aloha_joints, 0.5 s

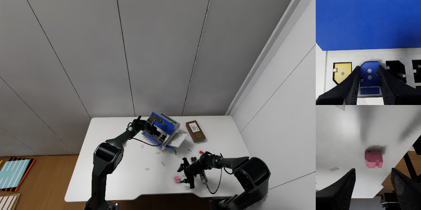R joints 26 99 -30 62 32 55, 170 -103 59, -6 50 -87, -99 -11 0, 57. L joints -25 119 -86 -14 31 24, 456 58 134, 41 -34 -85, -64 -77 0, 27. Camera -84 59 985, 67 -3 -74, -3 -100 2
[-0.434, 2.073, -1.504, -0.237, 0.542, 0.426, 0.28, 0.456, 1.719, -0.516, 1.073, 0.554, 0.966, 0.58]

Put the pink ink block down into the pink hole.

[-0.434, 2.073, -1.504, -0.237, 0.541, 0.426, 0.40, 0.456, 1.719, -0.516, 1.073, 0.554, 0.966, 0.58]
